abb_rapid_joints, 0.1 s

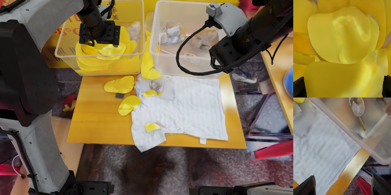R joints 10 89 90 -71 0 -28, 337 -172 220, 34 6 -94, 59 -79 17, 64. L joints -6 122 110 -60 -3 -5, 484 186 115, 30 2 -96, -2 -100 -2, 83. Camera 48 9 551, 45 3 -89, 4 -100 -2
T_ROB_R: MoveAbsJ [10.1,88.6,89.7,-70.5,0.2,-28.2], vmax, fine, tool0;
T_ROB_R: g_MoveTo 63.8;
T_ROB_L: MoveAbsJ [-6.5,122.4,110.0,-60.4,-2.7,-4.7], vmax, fine, tool0;
T_ROB_L: g_MoveTo 82.6;

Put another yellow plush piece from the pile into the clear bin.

T_ROB_R: g_MoveTo 64.6;
T_ROB_L: MoveAbsJ [-5.5,125.6,110.1,-55.9,-2.0,-3.5], vmax, fine, tool0;
T_ROB_L: g_MoveTo 78.6;
